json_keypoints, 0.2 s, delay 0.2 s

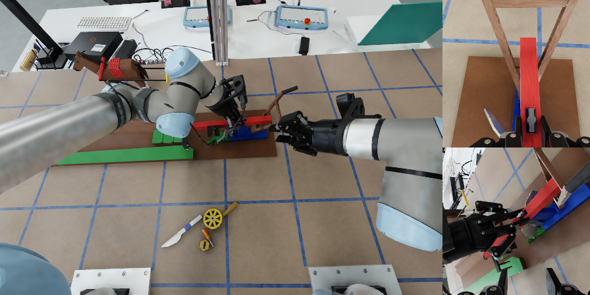R 458 -150 244, 44 62 -65, -35 -55 -76, 43. L 578 -64 125, 3 -49 -87, -100 -5 0, 21. Camera 219 -14 696, 41 3 -91, -2 -100 -5
{"right": {"points": [406.0, -224.6, 321.8, 469.4, -132.7, 267.6, 447.1, -167.5, 219.6]}, "left": {"points": [574.3, -4.8, 228.9, 557.6, -65.1, 124.5, 598.4, -62.9, 124.7]}}

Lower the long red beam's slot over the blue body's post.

{"right": {"points": [406.1, -224.7, 321.8, 469.6, -132.9, 267.6, 447.3, -167.5, 219.7]}, "left": {"points": [575.7, -3.9, 222.7, 568.5, -62.7, 117.9, 588.5, -61.6, 117.8]}}
